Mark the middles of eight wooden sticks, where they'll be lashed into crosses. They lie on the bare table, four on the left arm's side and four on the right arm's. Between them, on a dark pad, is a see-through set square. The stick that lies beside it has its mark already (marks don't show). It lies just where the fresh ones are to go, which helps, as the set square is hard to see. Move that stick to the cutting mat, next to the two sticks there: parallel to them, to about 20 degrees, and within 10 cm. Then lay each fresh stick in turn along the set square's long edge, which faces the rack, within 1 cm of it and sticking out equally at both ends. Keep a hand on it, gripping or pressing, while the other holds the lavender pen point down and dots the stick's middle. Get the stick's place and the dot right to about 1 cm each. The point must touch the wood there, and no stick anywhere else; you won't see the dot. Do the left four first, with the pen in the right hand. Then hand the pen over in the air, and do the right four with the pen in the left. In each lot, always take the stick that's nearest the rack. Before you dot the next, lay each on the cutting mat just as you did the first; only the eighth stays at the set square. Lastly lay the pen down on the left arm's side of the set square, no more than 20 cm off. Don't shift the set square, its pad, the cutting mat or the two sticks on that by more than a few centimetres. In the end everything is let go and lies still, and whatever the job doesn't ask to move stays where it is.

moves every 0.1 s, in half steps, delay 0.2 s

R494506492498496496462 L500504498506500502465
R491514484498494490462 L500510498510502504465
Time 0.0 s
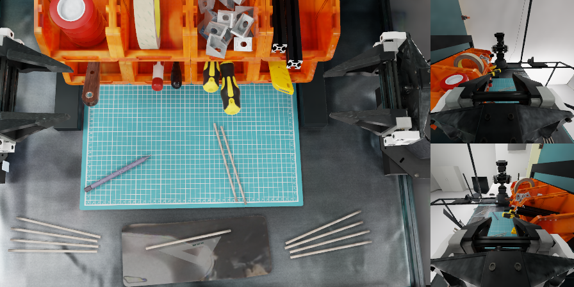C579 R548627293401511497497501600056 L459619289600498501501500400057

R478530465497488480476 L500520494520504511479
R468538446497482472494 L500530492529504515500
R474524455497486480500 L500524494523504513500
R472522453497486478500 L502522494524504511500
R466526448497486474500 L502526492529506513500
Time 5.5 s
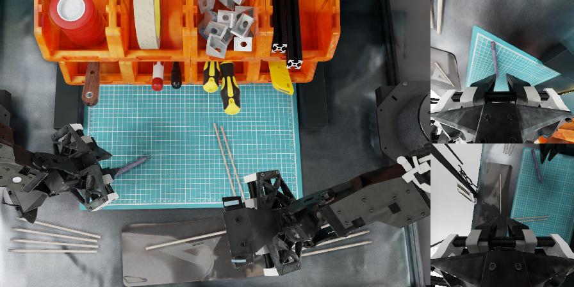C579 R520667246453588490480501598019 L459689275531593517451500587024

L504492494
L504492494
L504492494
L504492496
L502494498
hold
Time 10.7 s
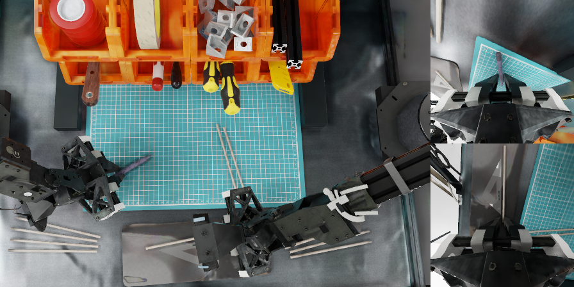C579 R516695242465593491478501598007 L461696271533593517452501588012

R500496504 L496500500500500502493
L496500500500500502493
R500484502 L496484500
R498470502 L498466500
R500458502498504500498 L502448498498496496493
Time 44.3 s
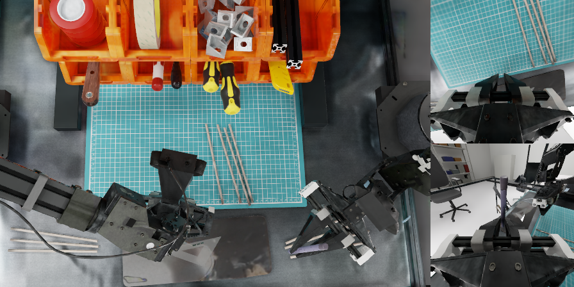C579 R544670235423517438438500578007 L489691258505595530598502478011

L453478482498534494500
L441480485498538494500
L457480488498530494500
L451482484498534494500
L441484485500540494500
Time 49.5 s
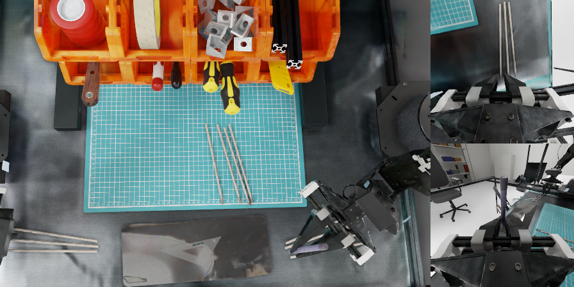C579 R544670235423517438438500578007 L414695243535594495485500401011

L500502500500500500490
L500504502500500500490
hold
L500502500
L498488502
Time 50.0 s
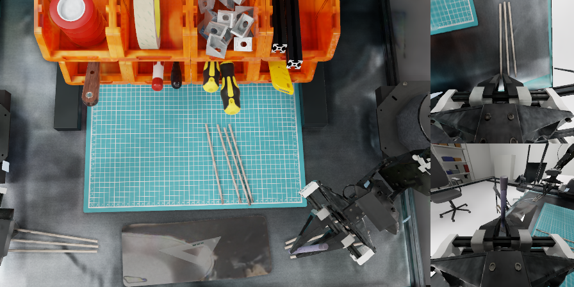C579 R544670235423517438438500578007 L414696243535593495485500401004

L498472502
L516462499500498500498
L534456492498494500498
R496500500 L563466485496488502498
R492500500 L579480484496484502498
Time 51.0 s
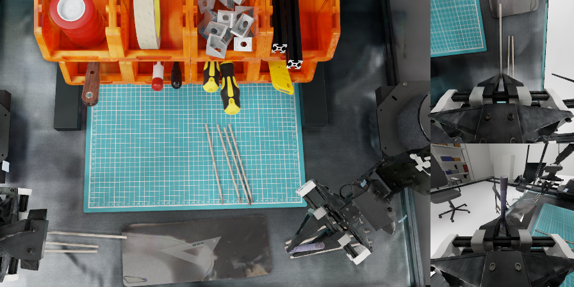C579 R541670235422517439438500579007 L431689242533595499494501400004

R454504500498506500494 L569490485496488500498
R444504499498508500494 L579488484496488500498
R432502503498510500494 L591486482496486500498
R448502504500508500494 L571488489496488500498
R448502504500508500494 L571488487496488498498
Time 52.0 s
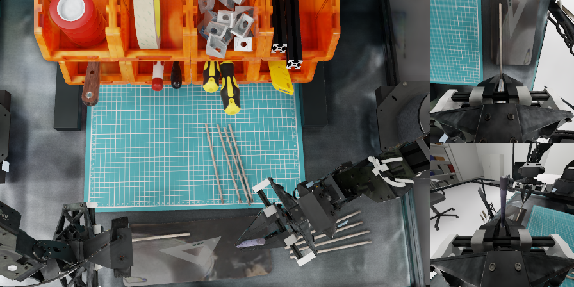C579 R519672238415517450449499586007 L461689238529596505510502401004

R424500506498510502494 L595482486496486498498
R446498505498508500494 L568482493496490498498
R448496504498508500494 L554488493496492496498
R446496501498508500494 L546494492496494496498
R448494502498508502494 L544496492496494496498
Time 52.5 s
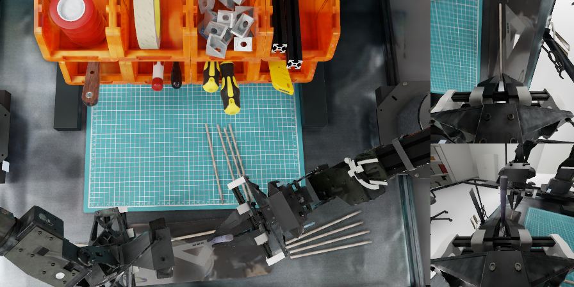C579 R507673239412517455454499589007 L474690236527596506518502402004

R462496502500506502494 L536498496496496496498
R472496501 L524504497496498496498
R482504497 L520498499496498496498
R488510497 L518490501496498494498
R492508498 L518486503498498494498
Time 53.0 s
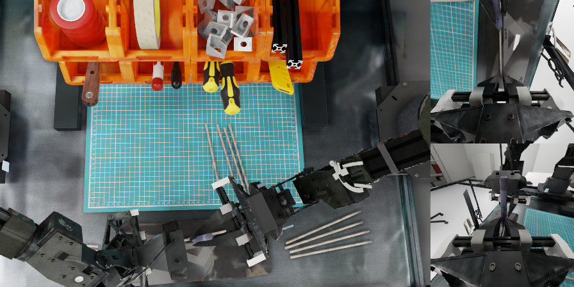C579 R500674240411518458458500591007 L478693235526596507519502402004

R492506496 L518484501496498494498
R492498496 L516482501496498496498
R492498496 L514484501
R492502496 L514484501
R492502496 L510484498
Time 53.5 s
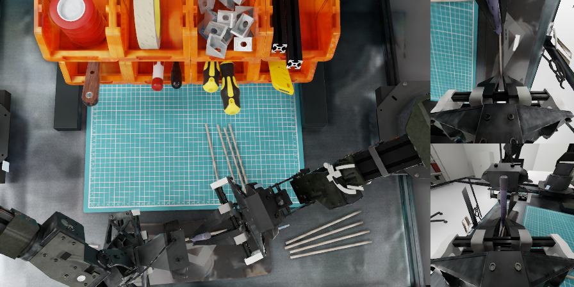C579 R500678240411518459458500591007 L479694235526596507520502402004

R492498496 L506486496
R492492494 L504488496
R492490494 L502494498
R492488496 L502496498
R492488496
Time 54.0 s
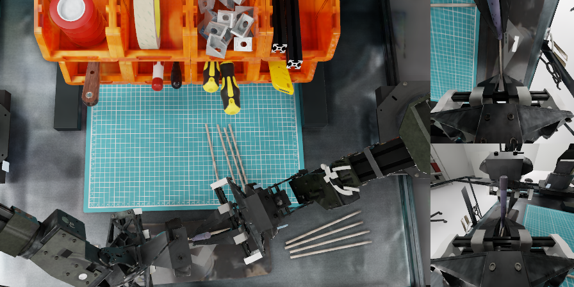C579 R500680240411518459458500591007 L480693235527596506521500402004

R492488496
R492490498
R496494498
R498496498
hold
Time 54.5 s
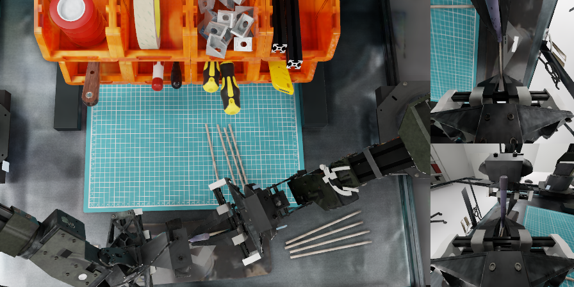C579 R499679240411517459458500591007 L480692235528596506520500402004

hold
R500502500 L500506500
R500508500 L500510500
R500512500 L500514502
R500514500 L500516502
R500516500 L496520504
R500514500 L494524506
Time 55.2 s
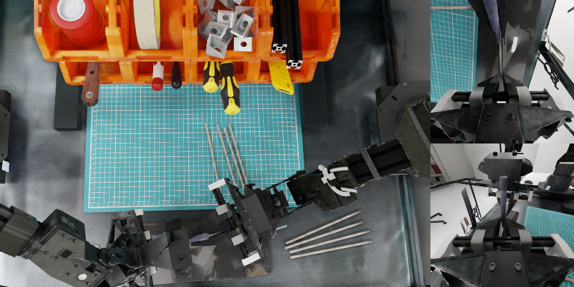C579 R498679240411516458458500591007 L481692235529596505520499402004

R500510500 L494522506
R502506500 L492522506
R502504500 L492520508
R502504500 L492520508
R502504500 L492520508
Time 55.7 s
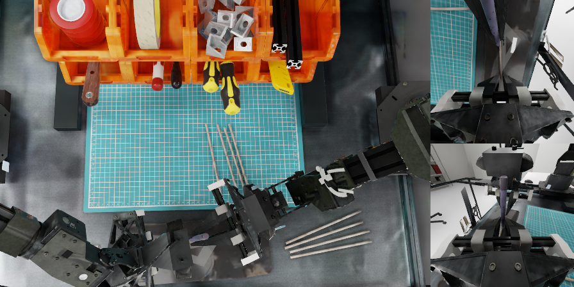C579 R498681240410516458458500591007 L481692234529595504520498402004

R502504500 L492520508
L492516506
L496508504
R502504500 L498504502
hold
hold
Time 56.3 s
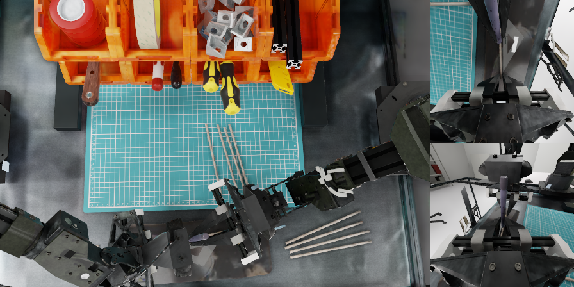C579 R498681240411516459458500591007 L481695235528596506520500402004

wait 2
R504504500496500498494
R506506502492502498494
R504512502494502498494
R504514502
R502514502
R502512502
R502512500
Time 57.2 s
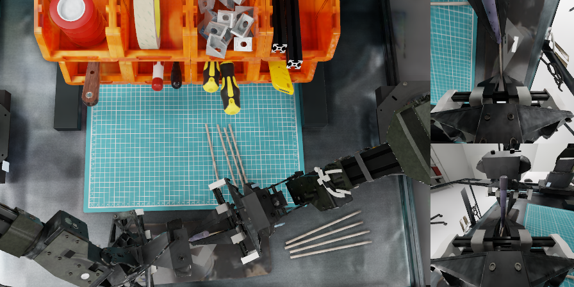C579 R499682240410516459459502591007 L481695235528596506520500402004

R502510498
R500508500
R500506498
R500506498
R500506498
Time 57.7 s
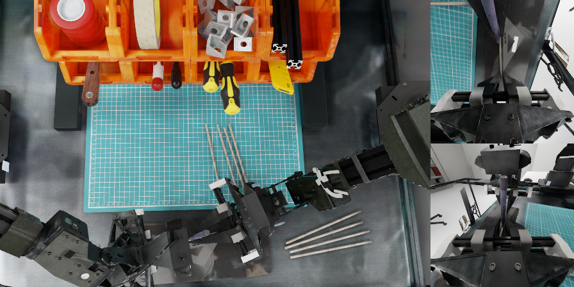C579 R499684240410516459459502591007 L481695235528596506520500402004

R500506498
R500506498
R502504498
hold
R500498496
R500498496
R500498496
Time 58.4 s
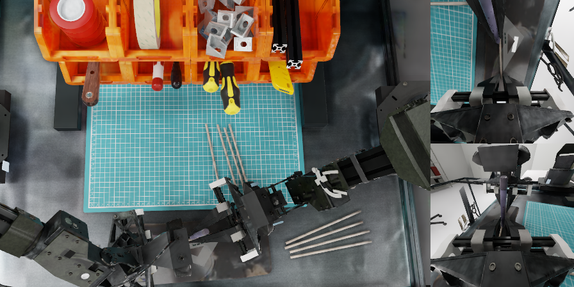C579 R499685241410516460460503591007 L481695235528596506520500402004

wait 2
R500476498
R500456498
R514434497500496500494 L500498500
R528420497 L500496500
R554444497500492502494 L500480500
R574468494502490502494 L500464500
R576486494502490502494 L502456500500498498498
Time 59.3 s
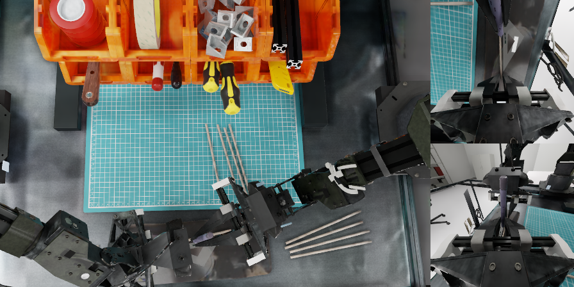C579 R500677240411517458457503590007 L481695235528596506520500402004

R578488492502490502494 L512456499498492496498
R580488494502488502494 L520460497496488494498
R586488492502488502494 L524462497496484494498
R558490499502492504494 L520466495496490494498
R558492497502492504494 L524470497496484494498
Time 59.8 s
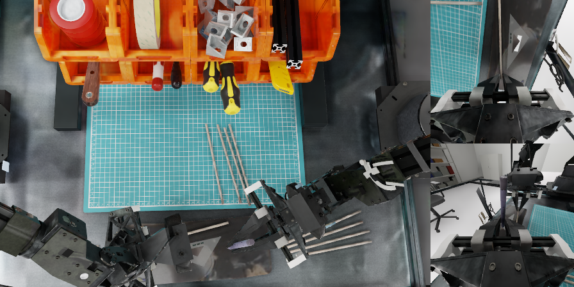C579 R518673237416517449449502586007 L480692237525596510526503403004

R568492499502492502494 L530474501494476494498
R574492497502490502494 L532476504496472494498
R564494497502492502494 L533482512498466494498
R552496500502494502494 L535484512498462496498
R530498505 L539484516498460496498
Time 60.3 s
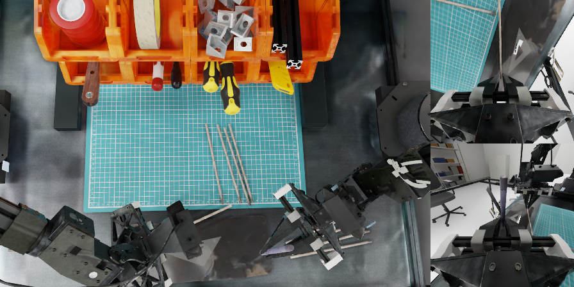C579 R532671234420516442442501581007 L483689240524596513543502410004

R516500509 L541484516498458496498
R506502510 L541484516498458496498
R504502510 L541484516500458496498
R504500508 L541482516500458496498
R504500508 L541482516498458496498
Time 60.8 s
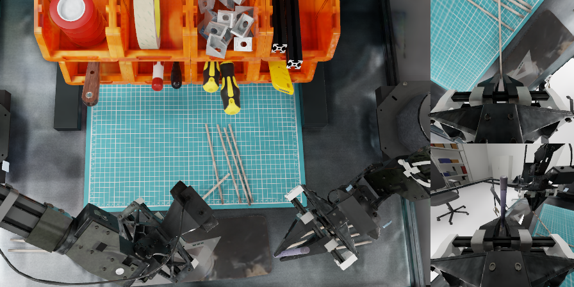C579 R537671234421516440440501580007 L490689245519596521570502429004

R502500508 L539482516498456496498
R502500504 L539482518498456496498
L539482516498456496498
L539482516498458496498
L539480518498458496498
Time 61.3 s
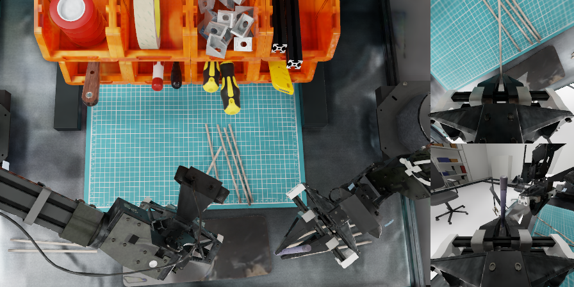C579 R537671235421516441440500580007 L496689251510596527590502457004

L539480516498456496498
L537480518500456496498
L537480516498456496498
L537482516498458496498
L539480518498458496498
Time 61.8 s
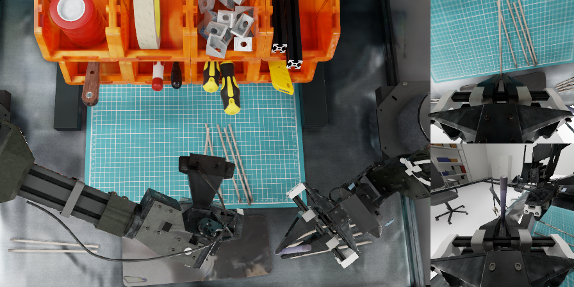C579 R537671235421516441440500580007 L503689256501596529600502491004

L535482516498460496498
L533484514498464496498
L526500507498476496498
L518514499498486496498
L512514495498494496498
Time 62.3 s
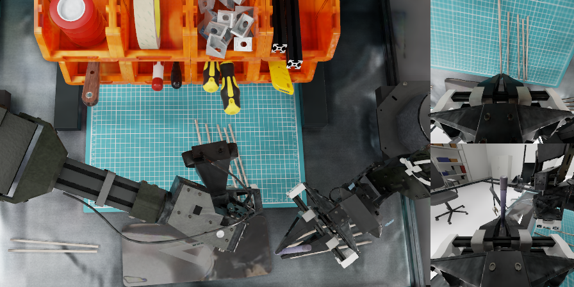C579 R537671235421516441440500580007 L509689261492595529598502522004

L510510490498498494498
L512496491498500494514
L508490492498502496508
L508472492
L508458492
